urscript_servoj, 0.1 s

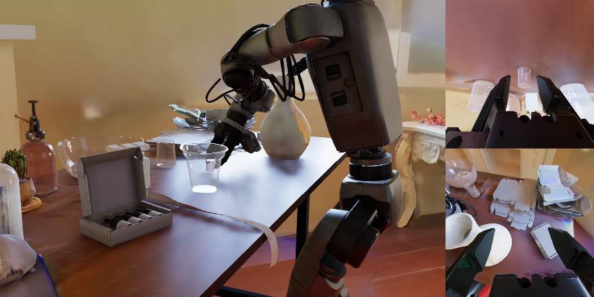R joints -9 -46 -47 -39 7 80 77, 241 -272 215, 72 33 -61, 40 -92 -3, 82. L joints -84 9 -110 16 18 69 -76, 277 60 23, 26 46 -85, -88 48 0, 41. Camera -380 1044 308, 53 -82 -21, -84 -54 1
servoj([-0.1498, -0.8076, -0.8214, -0.6778, 0.1193, 1.3999, 1.3388]) # right
rq_move(0) # right
servoj([-1.4735, 0.1496, -1.9193, 0.2759, 0.3197, 1.2085, -1.3303]) # left
rq_move(129) # left

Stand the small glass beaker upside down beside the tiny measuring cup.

servoj([-1.5775, 0.1559, -1.9230, 0.1631, 0.3112, 1.2768, -1.4259]) # left
rq_move(124) # left
